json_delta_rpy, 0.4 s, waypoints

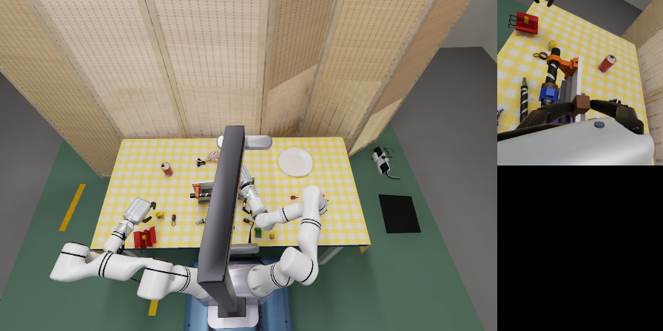R 450 32 300, 16 77 -61, 92 11 38, 18, tips -7 79 132, -5 121 138, -14 89 85, -32 88 81, -51 93 79. L 330 374 193, 19 -32 -93, 87 -38 31, 31, tips 13 68 134, 16 123 141, 20 86 84, 37 87 77, 56 94 73. Camera -163 -44 1365, 53 -3 -85, -5 -100 1

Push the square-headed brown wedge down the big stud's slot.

{"right": {"position": {"x": 5.3, "y": 3.1, "z": -13.7}, "rotation": {"roll": 0.7, "pitch": 0.1, "yaw": -0.8}, "grip": 0.00, "thumb": {"thumb_x": 0.0, "thumb_y": -0.3, "thumb_z": 0.1}, "middle": {"middle_x": 0.0, "middle_y": 0.0, "middle_z": 0.1}}, "left": {"position": {"x": -0.1, "y": 0.1, "z": -0.1}, "grip": 0.36, "thumb": {"thumb_x": 0.0, "thumb_y": 0.1, "thumb_z": 0.0}, "index": {"index_x": 0.0, "index_y": -0.8, "index_z": -0.3}, "middle": {"middle_x": 0.0, "middle_y": 0.0, "middle_z": -0.1}}}
